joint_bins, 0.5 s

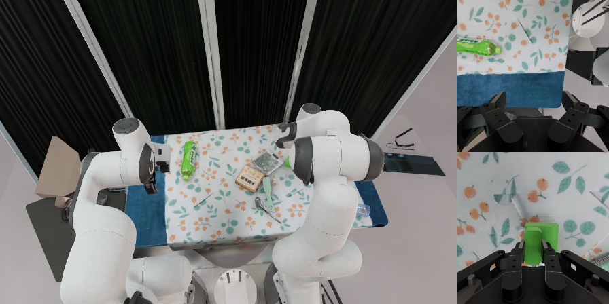R joints -7 17 -5 -131 3 149 62, 520 -366 83, 1 0 -100, -85 53 -1, 23. L joints 0 -41 -1 -153 0 113 44, 333 247 314, 2 2 -100, -100 0 -2, 85. Camera -161 6 1205, 55 -4 -84, -11 -99 -3

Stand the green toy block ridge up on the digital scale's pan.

151 133 140 137 124 124 165 1 128 128 128 128 128 128 128 255
